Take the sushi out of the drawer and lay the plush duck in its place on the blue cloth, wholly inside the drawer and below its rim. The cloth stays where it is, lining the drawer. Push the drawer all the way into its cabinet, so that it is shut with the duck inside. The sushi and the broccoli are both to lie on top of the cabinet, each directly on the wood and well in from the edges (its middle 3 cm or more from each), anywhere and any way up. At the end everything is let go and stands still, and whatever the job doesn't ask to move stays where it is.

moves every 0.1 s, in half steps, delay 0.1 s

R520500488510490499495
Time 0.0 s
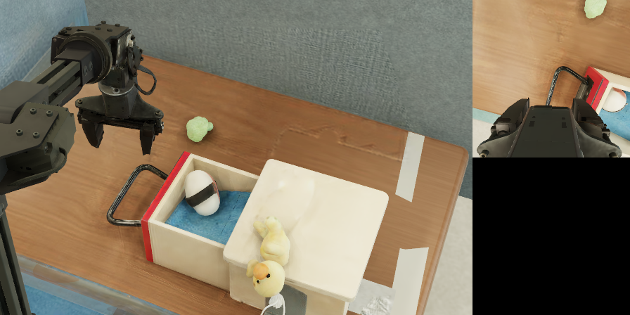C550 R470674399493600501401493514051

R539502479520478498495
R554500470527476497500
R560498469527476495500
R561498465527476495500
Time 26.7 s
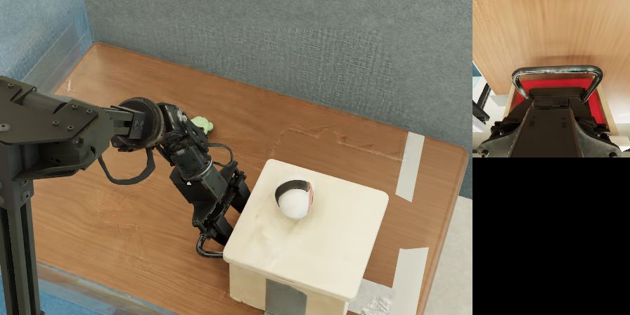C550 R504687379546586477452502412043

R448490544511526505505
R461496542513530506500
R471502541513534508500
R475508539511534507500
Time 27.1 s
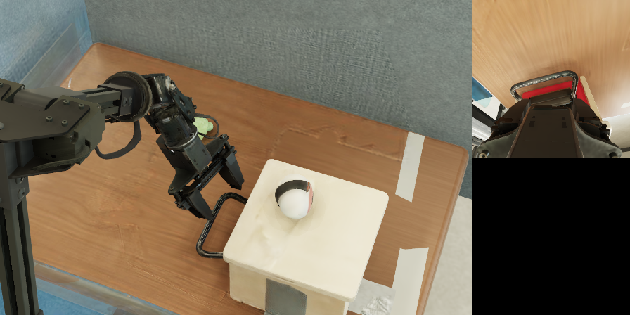C550 R499684388537590477431510428048

R479510542513534508500
R479512540513536510500
R479510542511536507500
R479510542511534507500
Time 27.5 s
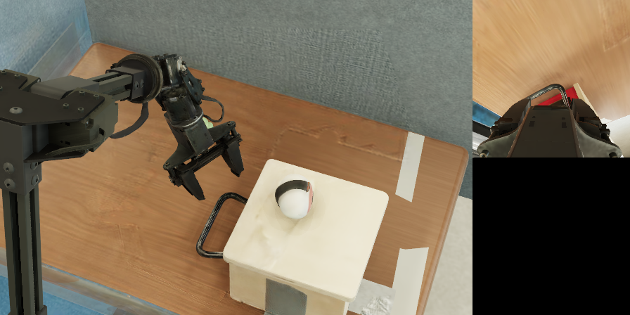C550 R498685394529593477416513447048

R477512541511534507500
R479510542513534508500
R477512541511534509500
R475510543511536509500
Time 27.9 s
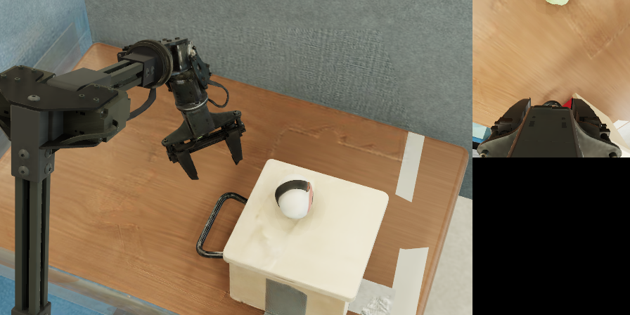C550 R497686401520596480405514471048

R477510543511534507500
R477512541511534507500
R475512543513534510500
R473510543513534510500
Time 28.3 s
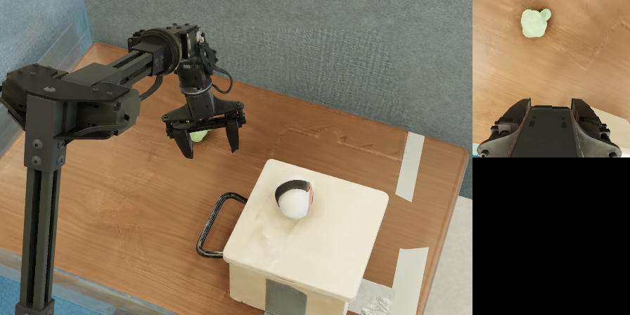C550 R496686409512598486401512497048

R475510543511534507500
R475512543511534507500
R472512545513534510500
R472512547515532510500
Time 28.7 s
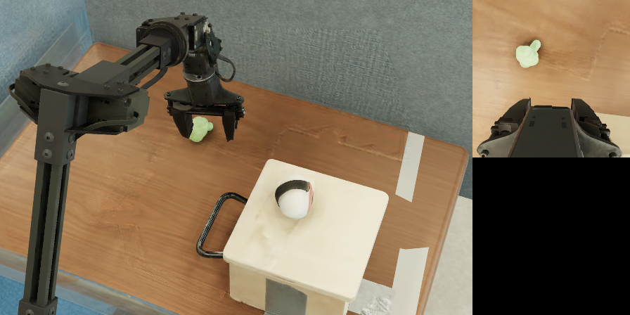C550 R495687416506600493403507524048

R472512545513530508500
R471512539511528507500
R474510531509518507500
R473512527503506506500
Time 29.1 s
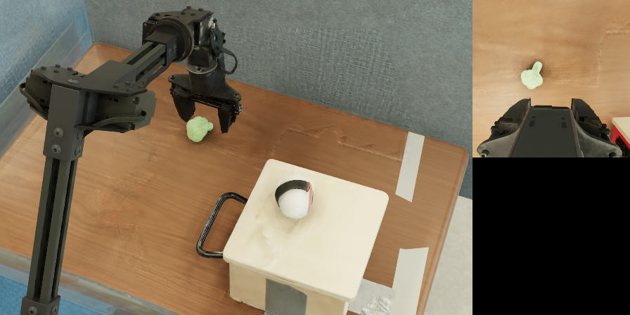C550 R494688422501600500410501544048

R473512525
R471512523
R469512522
R467512520
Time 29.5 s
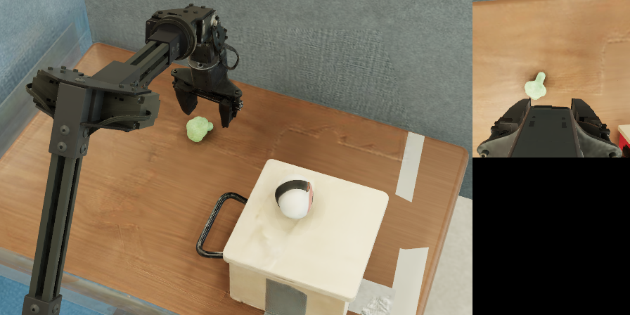C550 R494689426502600502411501545048

R467512520
R468510514498498504500
R471508510
R471506508
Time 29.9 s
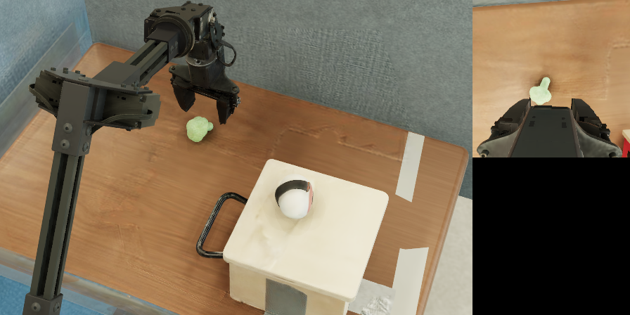C550 R494690427502600501411501545048

R471506507
R473506507
R473506507
R477504505
